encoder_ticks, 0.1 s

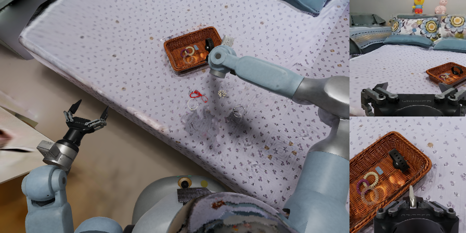R joints 28 58 -74 81 145 -3 61, 678 -166 94, 52 -10 -85, -37 -92 -13, 12. L joints 94 -61 -71 -135 -42 34 23, 419 318 264, 92 -29 -26, -29 -96 3, 104. Camera 123 46 926, 33 -2 -94, -5 -100 0
2371,2706,1210,2968,3696,2008,2738,12,3123,1350,1244,517,1567,2433,2311,104

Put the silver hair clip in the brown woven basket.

2389,2749,1210,2901,3694,1914,2708,0,3123,1350,1244,517,1567,2433,2311,104
